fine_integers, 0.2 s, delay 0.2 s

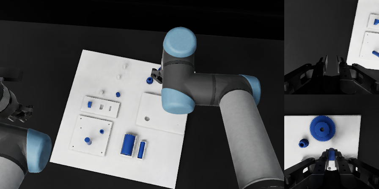R 631 -103 56, 0 0 -100, -15 -99 0, 11. L 470 311 165, 0 0 -100, 0 -100 0, 21. Camera 248 -43 1069, 32 2 -95, 8 -100 0
63103,-10296,5643,31319,-2292,-47,1094,46975,31066,16465,31408,-43,55,2065

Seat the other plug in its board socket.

57512,5845,6285,31335,-2149,92,0,46977,31070,16458,31408,-43,51,2061
